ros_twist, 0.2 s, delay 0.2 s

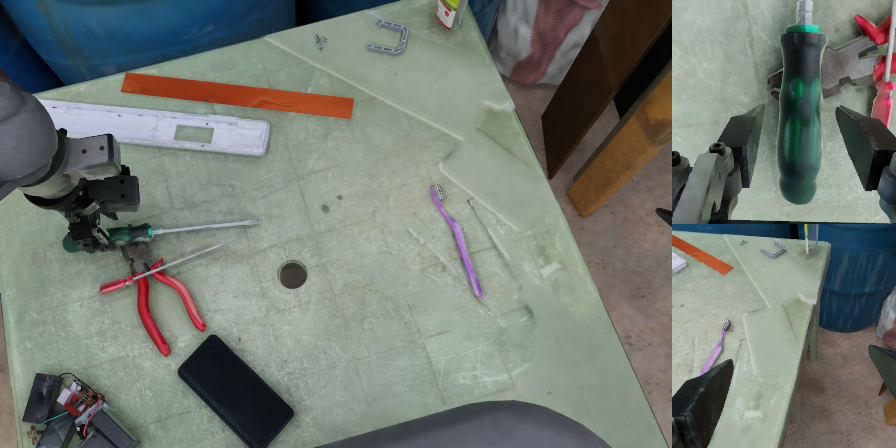R 294 -453 243, 75 30 -60, 38 -93 2, 88. L 485 245 49, 0 -6 -100, -100 9 -1, 48. Camera 103 8 916, 34 -8 -94, -24 -97 0

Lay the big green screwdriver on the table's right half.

right_twist: {linear: {x: 0.000, y: 0.000, z: 0.000}, angular: {x: 0.00, y: 0.00, z: 0.00}}
right_gripper: {position: 0.088}
left_twist: {linear: {x: 0.003, y: 0.000, z: -0.024}, angular: {x: 0.00, y: 0.00, z: 0.00}}
left_gripper: {position: 0.045}
